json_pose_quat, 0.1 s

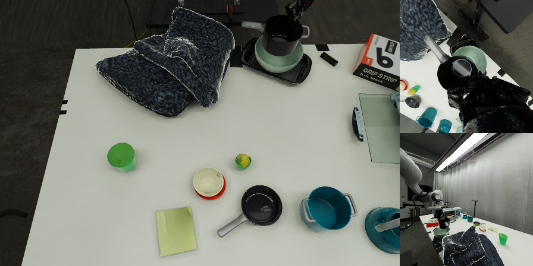R 425 250 184, 4 -6 -100, -64 76 -7, 5. Camera 1139 -56 821, -45 0 -89, 2 100 -1
{"arm": {"position": [0.425, 0.250, 0.184], "rotation": [0.007, -0.344, 0.938, -0.034], "gripper": 0.005}}

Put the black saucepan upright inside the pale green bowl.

{"arm": {"position": [0.418, 0.258, 0.183], "rotation": [0.009, -0.342, 0.939, -0.034], "gripper": 0.000}}
